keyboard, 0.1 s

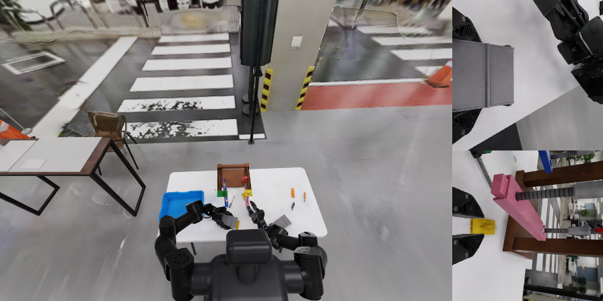R 135 1329 603, -33 26 91, 94 0 35, 21. L -5 1353 467, 69 70 -17, -24 1 -97, 72. Camera 1376, -2 76 65, 100 3 0

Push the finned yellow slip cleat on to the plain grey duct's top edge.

R> f1 w2 x1 L> x41
